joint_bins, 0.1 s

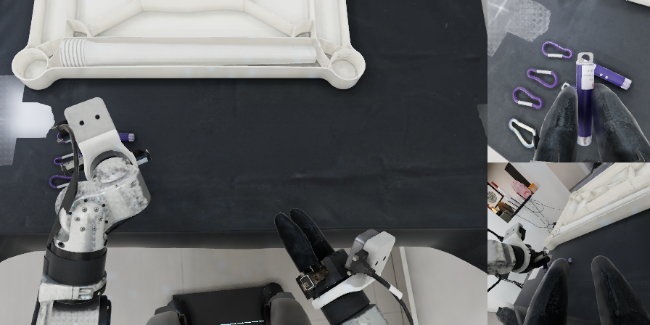R joints -2 -70 51 -50 61 -39 -27, 219 -88 166, 90 41 -11, 25 -72 -65, 18. L joints -51 19 -2 0 -77 60 84, 366 167 77, 57 34 -75, 36 -92 -15, 12. Camera 149 -8 719, 26 -5 -96, -11 -99 3

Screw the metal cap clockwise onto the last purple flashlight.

128 128 128 128 128 128 128 61 126 120 135 133 134 121 134 0
